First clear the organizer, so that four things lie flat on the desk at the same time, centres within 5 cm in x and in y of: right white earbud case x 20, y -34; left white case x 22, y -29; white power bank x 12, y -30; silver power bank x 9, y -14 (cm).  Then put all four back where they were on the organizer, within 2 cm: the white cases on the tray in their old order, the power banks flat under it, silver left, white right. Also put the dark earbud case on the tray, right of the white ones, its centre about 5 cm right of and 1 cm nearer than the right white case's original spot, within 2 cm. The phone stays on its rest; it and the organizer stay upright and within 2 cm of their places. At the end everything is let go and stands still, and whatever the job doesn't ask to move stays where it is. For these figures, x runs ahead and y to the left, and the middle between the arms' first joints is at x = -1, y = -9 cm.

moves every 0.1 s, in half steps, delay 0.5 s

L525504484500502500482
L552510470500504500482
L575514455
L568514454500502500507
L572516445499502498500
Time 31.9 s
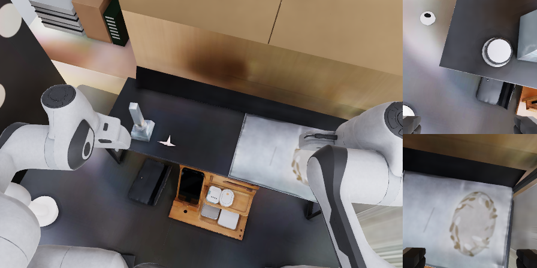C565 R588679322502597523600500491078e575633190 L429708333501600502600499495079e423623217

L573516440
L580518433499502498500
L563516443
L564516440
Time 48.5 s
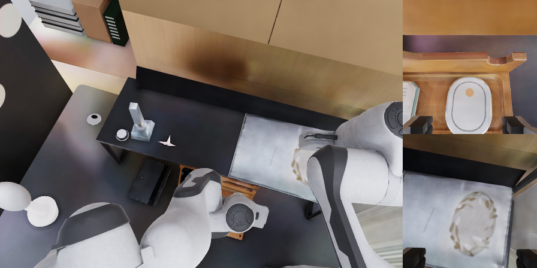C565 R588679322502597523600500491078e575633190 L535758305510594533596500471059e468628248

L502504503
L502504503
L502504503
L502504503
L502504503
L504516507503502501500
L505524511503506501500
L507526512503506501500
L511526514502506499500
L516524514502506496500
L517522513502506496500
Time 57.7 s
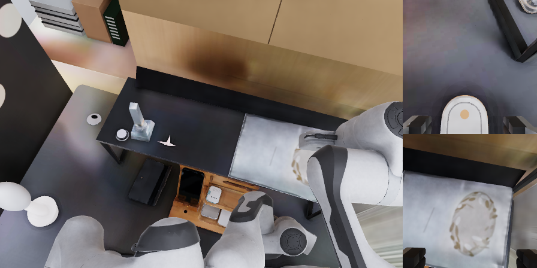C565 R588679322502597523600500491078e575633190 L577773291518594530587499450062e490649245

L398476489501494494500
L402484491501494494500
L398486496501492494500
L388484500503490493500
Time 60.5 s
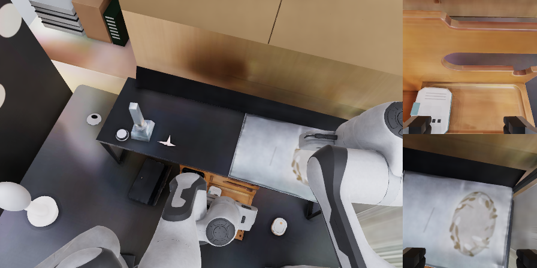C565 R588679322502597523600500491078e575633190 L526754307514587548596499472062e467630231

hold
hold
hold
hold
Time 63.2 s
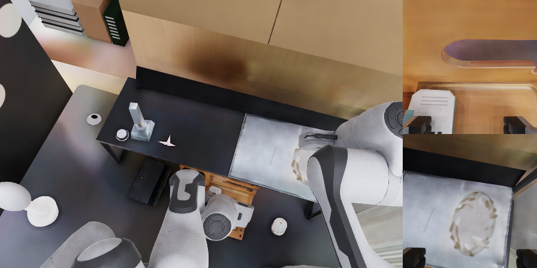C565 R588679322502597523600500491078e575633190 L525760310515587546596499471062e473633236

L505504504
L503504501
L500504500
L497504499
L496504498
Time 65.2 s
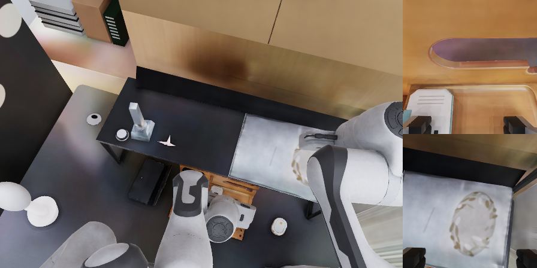C565 R588679322502597523600500491078e575633190 L527761310515586548595500470062e475635234

L510500494
L508500495
L506488494
L504474495
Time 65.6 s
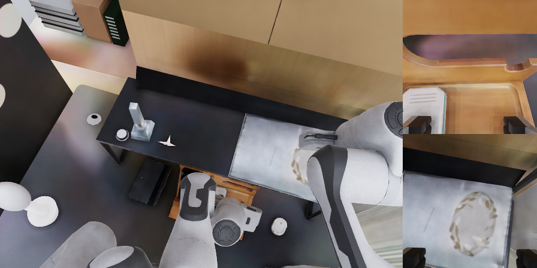C565 R588679322502597523600500491078e575633190 L532761308516586548595500469062e476636233

L501464494
L498452494
L474458488496496500500
L453468482491498501500
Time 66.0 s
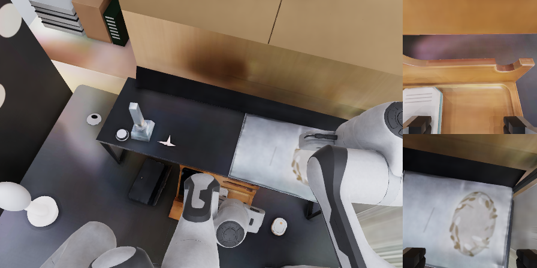C565 R588679322502597523600500491078e575633190 L534761307516586549595500469062e476636232

L441480478487498501500
L432492475482498502500
L435494472482500502500
L443494470481502500500
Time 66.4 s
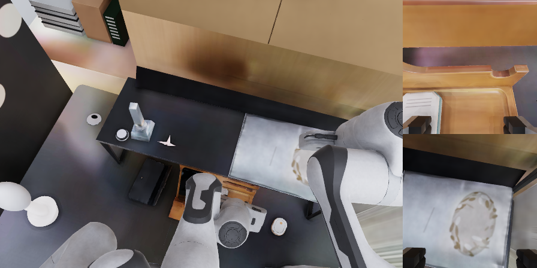C565 R588679322502597523600500491078e575633190 L535759308515585550595501470062e475636231

L450494470481504500500
L456496468481506500500
L460496471482506502500
L468500475484506501500
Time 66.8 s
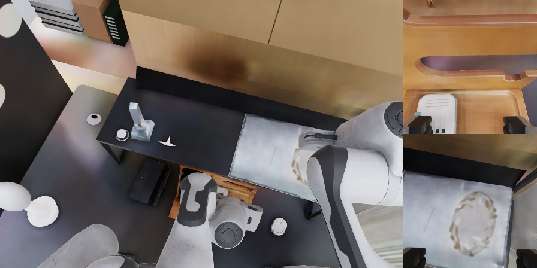C565 R588679322502597523600500491078e575633190 L530757309513585552596502471062e473635229

L473504477484506501500
L479506478486506500500
L483504480486506500500
L484502482486506500500
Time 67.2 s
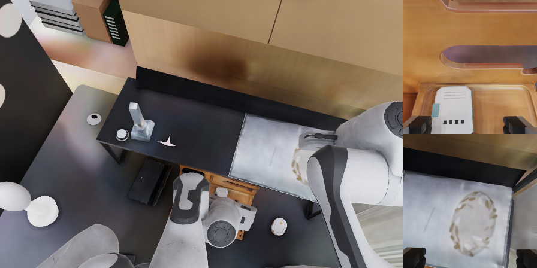C565 R588679322502597523600500491078e575633190 L525757308513586550596502473062e471633230

L484498482488506500500
L484496482488506500500
L485496481488506500500
L485496481488506500500
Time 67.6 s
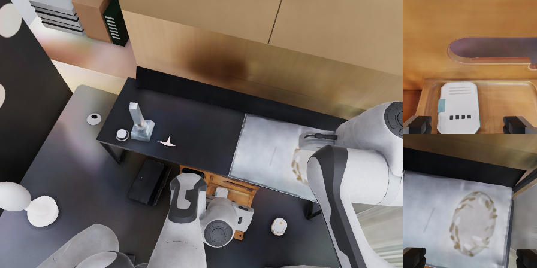C565 R588679322502597523600500491078e575633190 L524758308513586549596502472062e471633230

L488494481487504499500
L495492484489502498500
L500488488490502495500
L504488491492500495500
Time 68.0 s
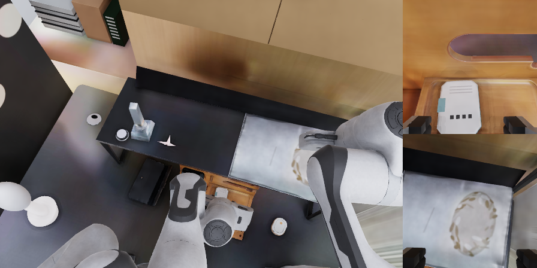C565 R588679322502597523600500491078e575633190 L523759308513586549596502472062e472633231

L506492494495500496500
L505496497
hold
hold
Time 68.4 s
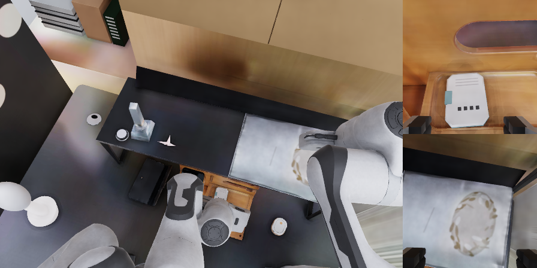C565 R588679322502597523600500491078e575633190 L521760306512588546595503470062e470632233

L499504503
L499504503
L499504503
L499504503
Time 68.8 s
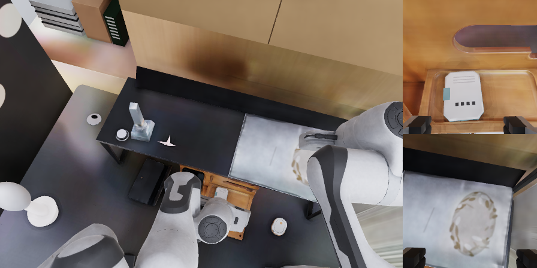C565 R588679322502597523600500491078e575633190 L522758305515589543595499470062e467629236

L499504503
L499504503
L499502503
L501502502
L501510509503490501500
L501516516503482501500
L503522519503484501500
L508522521502488499500
L514520522502492499500
L517518520502492496500
L520512516502494496500
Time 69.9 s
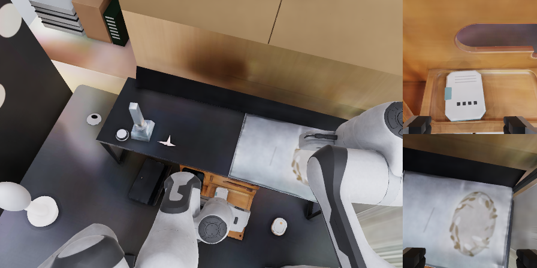C565 R588679322502597523600500491078e575633190 L521759305513589543596500471062e468629236

L520510513503496493500
L520512513503496493500
L519510512503496493500
L519506512503496493500
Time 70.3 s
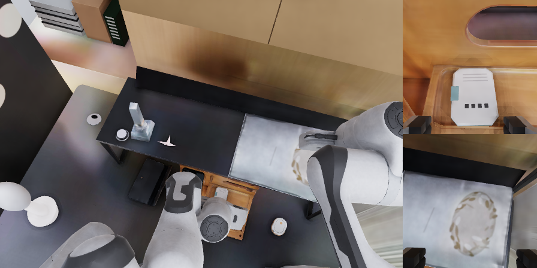C565 R588679322502597523600500491078e575633190 L519762307510590544597502474062e471631236

L521502510503496493500
L520498509502496492500
L520496509502496492500
L520496509500496493500
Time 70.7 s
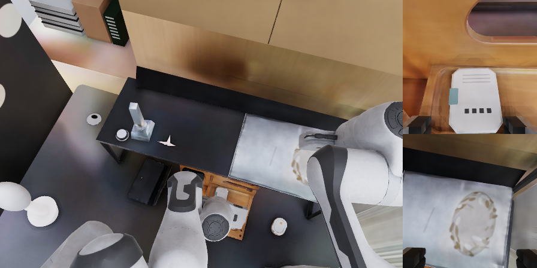C565 R588679322502597523600500491078e575633190 L519765308509590544597503475062e474633237

L516498506501496494500
L512498504
L507500503
hold
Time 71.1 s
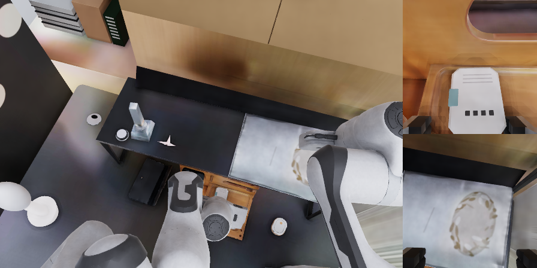C565 R588679322502597523600500491078e575633190 L520765308509589544597503475062e475634237

hold
hold
hold
hold
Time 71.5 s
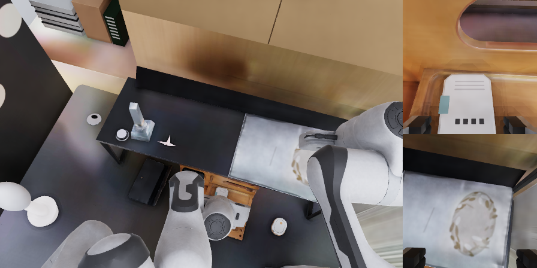C565 R588679322502597523600500491078e575633190 L522765309510589545597500477062e476635237

L499498498500500500495
L499498498500500500495
L499498498500500500493
L499498498500500500493
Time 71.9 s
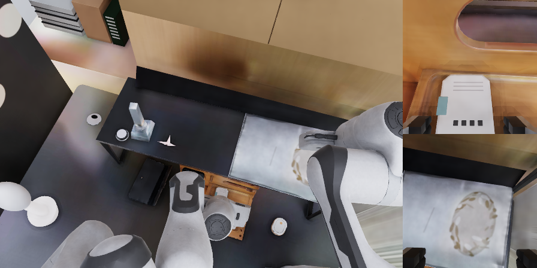C565 R588679322502597523600500491078e575633190 L522765309510589545597500477062e476635237

L499498498500500500495
L499498498500500500493
L499498498500500500493
L499498498500500500495
L499498498500500500493
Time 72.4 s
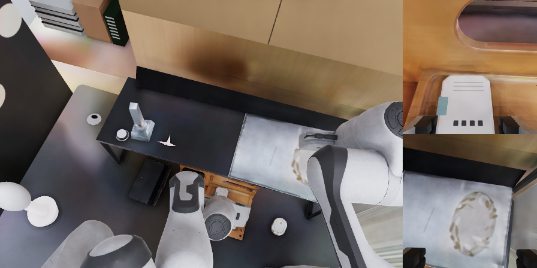C565 R588679322502597523600500491078e575633190 L522765309510589545597500477049e476635237

L499498498500500500495
L499498498500500500495
L497482495500500500506
L495468489
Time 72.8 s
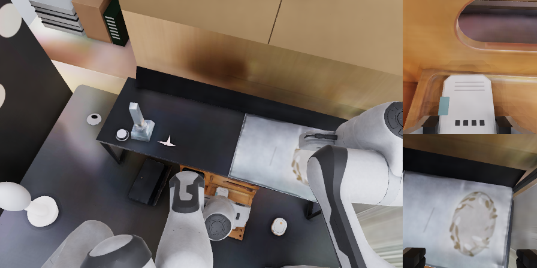C565 R588679322502597523600500491078e575633190 L522765309510589545597500477043e476635237

L502454477498498501500
L505450464494496502500
L526458448488492503500
L547468440482486502500
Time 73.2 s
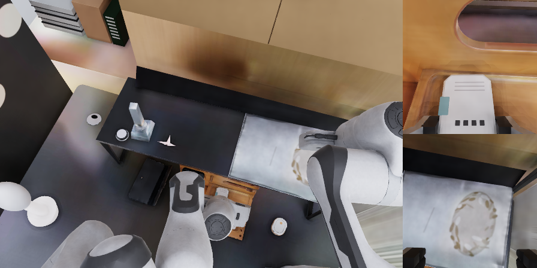C565 R588679322502597523600500491078e575633190 L522765309510589545597500477043e476635237

L538480452482488502500
L556484462482488502500
L567488467482484502500
L574490467482484502500
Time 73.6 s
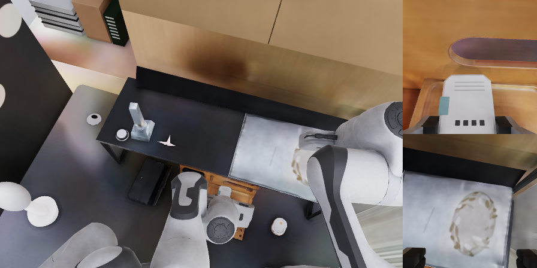C565 R588679322502597523600500491078e575633190 L525759309511587549597501477043e472633232

L586492471482482502500
L592490477482480502500
L594492483484478501500
L598500497488476500500
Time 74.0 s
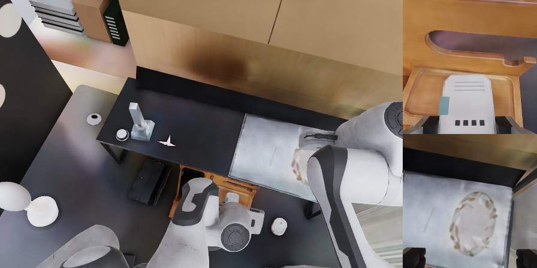C565 R588679322502597523600500491078e575633190 L531756302507589545599501483043e468630232

L598510509494472502500
L594522518498472504500
L584548527506466506500
L574570531513460506500
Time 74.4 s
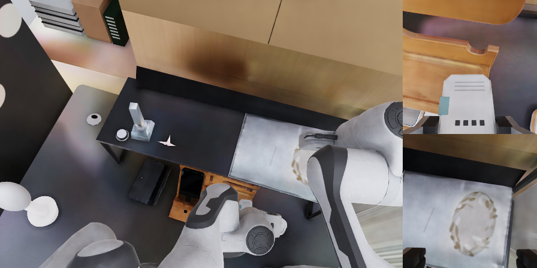C565 R588679322502597523600500491078e575633190 L544756296503592539600500492043e471632234

L549586533518458505500
L531590530520460506500
L519572526516470506500
L508556523510478505500
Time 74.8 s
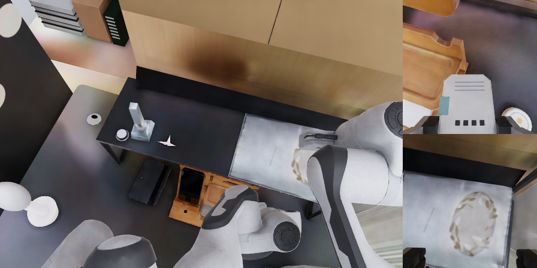C565 R588679322502597523600500491078e575633190 L556756295499594534600499505043e477636235

L501538521507482503500
L497526518504484502500
L500520514501490502500
L505518511499494503500
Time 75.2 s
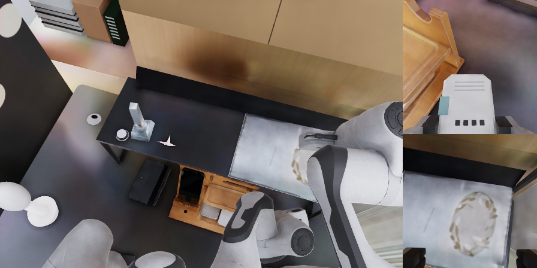C565 R588679322502597523600500491078e575633190 L561768297490591540597500525043e487648231

L508518509
L511516510
L510518512
L511518514
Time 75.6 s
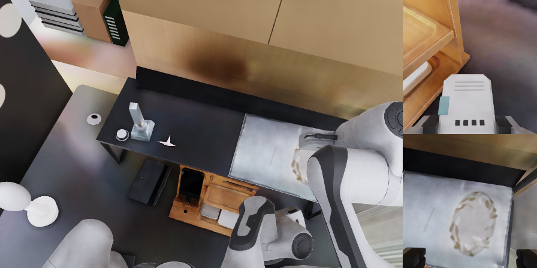C565 R588679322502597523600500491078e575633190 L560776298485589544594499533043e492656228

L511518514
L511512514
L513506513
L513502513
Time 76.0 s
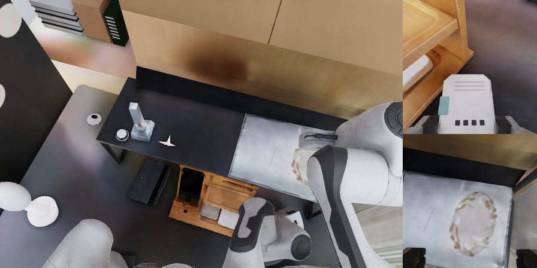C565 R588679322502597523600500491078e575633190 L560778298484588544594500534043e493658227

L513500513
L513500513
L513500513
L510500512
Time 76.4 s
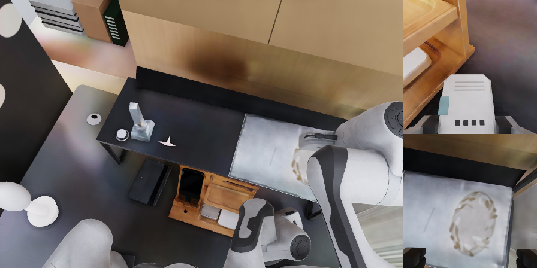C565 R588679322502597523600500491078e575633190 L560781298483588544594501534043e494659227

L507500507
L502500503
hold
hold
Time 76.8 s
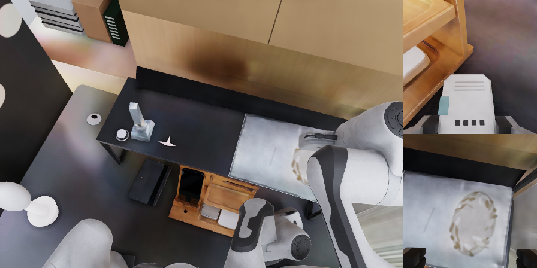C565 R588679322502597523600500491078e575633190 L560781299483588544594501535043e494659228

hold
hold
hold
hold
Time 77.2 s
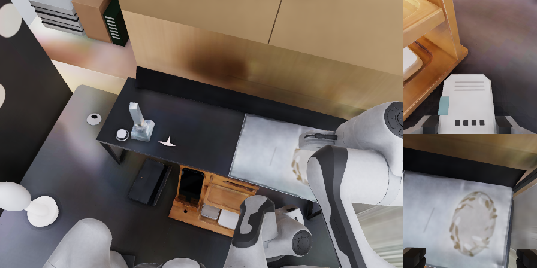C565 R588679322502597523600500491078e575633190 L561781300484589543593500536043e495660230

L500498500500500500518
L500498500500500500518
L500498500500500500514
hold
